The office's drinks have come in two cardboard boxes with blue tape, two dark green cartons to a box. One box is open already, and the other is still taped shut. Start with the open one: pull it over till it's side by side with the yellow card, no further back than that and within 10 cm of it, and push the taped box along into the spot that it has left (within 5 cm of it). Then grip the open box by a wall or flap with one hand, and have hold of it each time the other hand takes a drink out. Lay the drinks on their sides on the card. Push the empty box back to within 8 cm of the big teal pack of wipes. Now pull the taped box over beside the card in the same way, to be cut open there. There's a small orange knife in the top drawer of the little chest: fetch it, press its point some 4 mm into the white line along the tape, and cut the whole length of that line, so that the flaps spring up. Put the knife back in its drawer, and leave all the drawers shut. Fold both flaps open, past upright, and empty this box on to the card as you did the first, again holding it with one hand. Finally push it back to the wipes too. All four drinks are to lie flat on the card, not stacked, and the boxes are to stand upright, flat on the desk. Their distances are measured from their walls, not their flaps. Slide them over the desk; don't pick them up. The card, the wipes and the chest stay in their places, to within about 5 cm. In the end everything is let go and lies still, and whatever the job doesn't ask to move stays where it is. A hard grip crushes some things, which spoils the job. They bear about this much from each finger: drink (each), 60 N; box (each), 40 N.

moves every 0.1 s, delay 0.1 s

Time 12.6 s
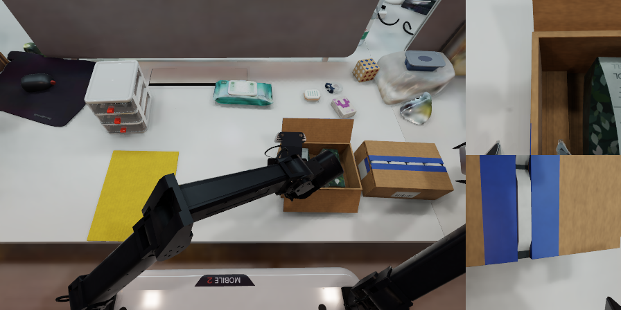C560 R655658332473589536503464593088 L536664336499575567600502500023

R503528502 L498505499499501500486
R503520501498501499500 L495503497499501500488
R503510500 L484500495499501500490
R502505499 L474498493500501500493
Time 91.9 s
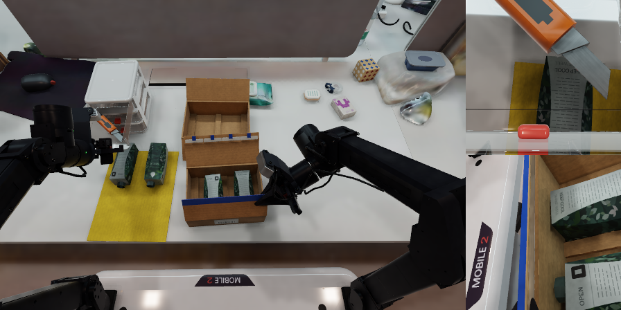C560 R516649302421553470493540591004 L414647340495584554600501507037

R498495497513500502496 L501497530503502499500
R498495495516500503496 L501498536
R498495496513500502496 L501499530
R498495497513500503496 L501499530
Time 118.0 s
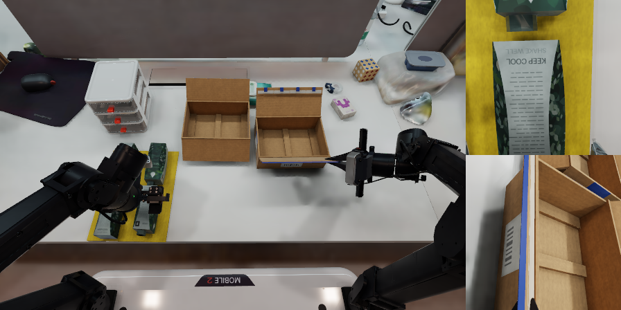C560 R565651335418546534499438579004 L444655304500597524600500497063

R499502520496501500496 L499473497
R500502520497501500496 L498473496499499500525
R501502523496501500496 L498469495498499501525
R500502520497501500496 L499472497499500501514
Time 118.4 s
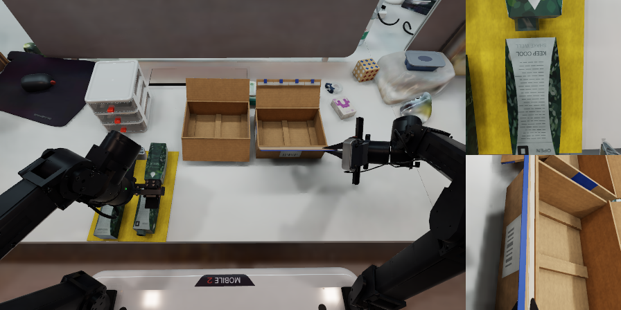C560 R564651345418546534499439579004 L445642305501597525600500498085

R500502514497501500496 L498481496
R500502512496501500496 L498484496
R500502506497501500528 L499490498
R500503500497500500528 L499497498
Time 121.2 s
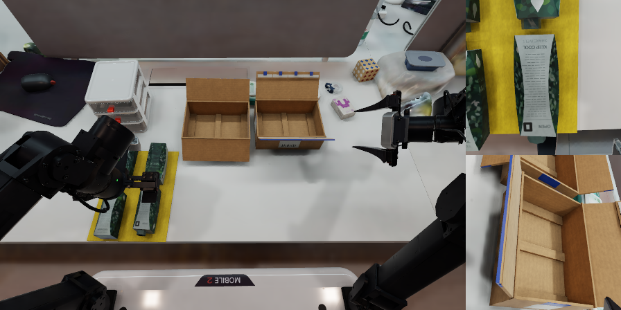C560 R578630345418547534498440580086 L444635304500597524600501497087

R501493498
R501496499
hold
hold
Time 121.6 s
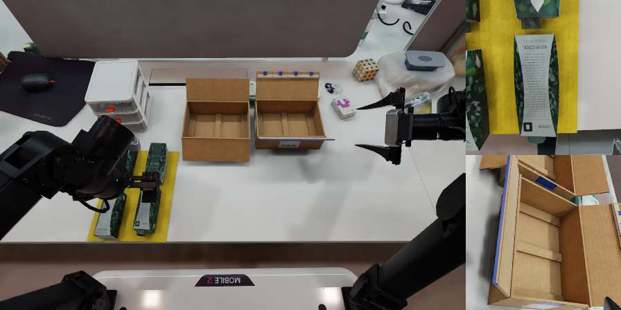C560 R579628344418547533498440580086 L444635304500597524600501497087

hold
hold
hold
hold
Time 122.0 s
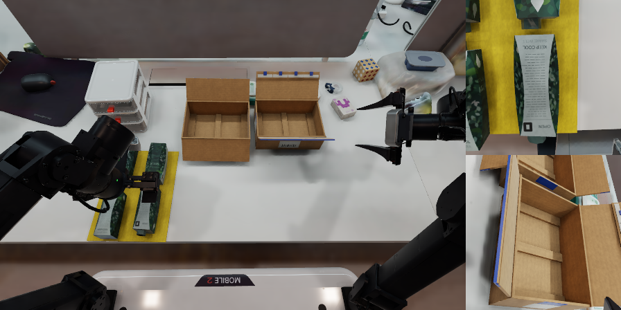C560 R579628344418547533499441580086 L444635304500597524600501497087

hold
hold
hold
hold
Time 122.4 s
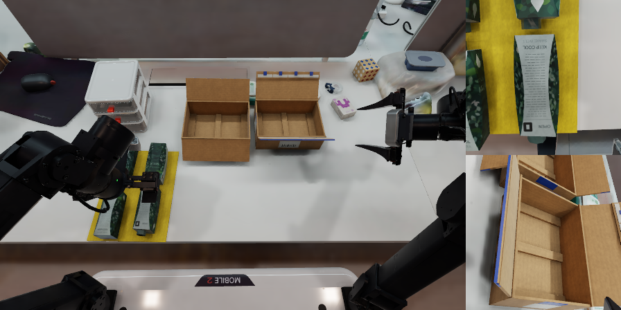C560 R579628344418547533499441581086 L444635304500597524600501497087

hold
hold
hold
hold
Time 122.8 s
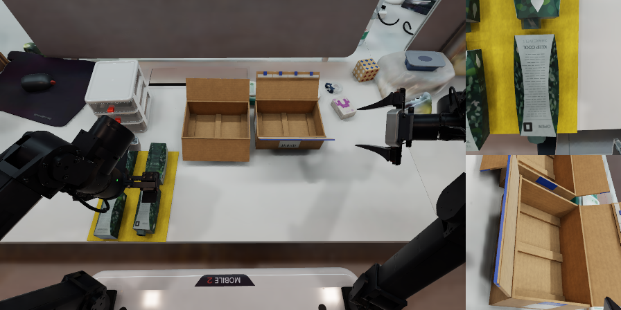C560 R579628344418547533499441580086 L444635304500597524600501497087

hold
hold
hold
hold
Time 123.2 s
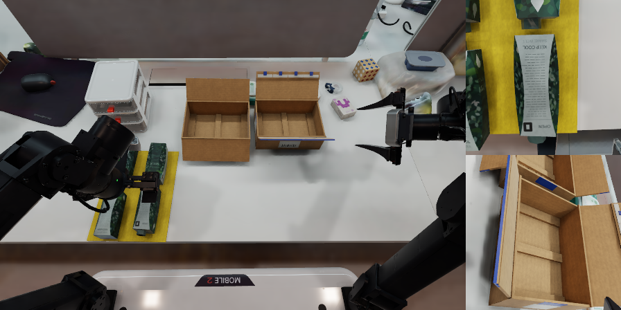C560 R579628344418547533499441580086 L444635304500597524600501497087

done
